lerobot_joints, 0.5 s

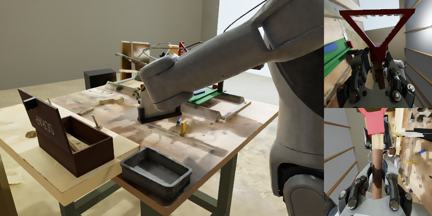R joints -141 23 116 -116 84 -36 20, 404 -114 238, 43 90 1, 1 1 -100, 26. L joints 24 -57 -14 -90 -56 -11 -16, 480 -92 241, 31 -95 3, -13 -1 99, 35. Camera -155 789 427, 64 -67 -37, -73 -69 0
{"right_j1.pos": -140.7, "right_j2.pos": 23.1, "right_j3.pos": 115.9, "right_j4.pos": -116.1, "right_j5.pos": 83.8, "right_j6.pos": -36.2, "right_j7.pos": 20.2, "right_grip.pos": 21, "left_j1.pos": 24.1, "left_j2.pos": -57.4, "left_j3.pos": -14.4, "left_j4.pos": -90.0, "left_j5.pos": -55.7, "left_j6.pos": -10.6, "left_j7.pos": -15.9, "left_grip.pos": 29}

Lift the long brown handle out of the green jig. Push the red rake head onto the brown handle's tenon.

{"right_j1.pos": -140.6, "right_j2.pos": 23.0, "right_j3.pos": 115.9, "right_j4.pos": -116.2, "right_j5.pos": 83.8, "right_j6.pos": -36.3, "right_j7.pos": 20.1, "right_grip.pos": 0, "left_j1.pos": 24.2, "left_j2.pos": -57.7, "left_j3.pos": -14.1, "left_j4.pos": -89.6, "left_j5.pos": -55.6, "left_j6.pos": -10.8, "left_j7.pos": -16.2, "left_grip.pos": 0}
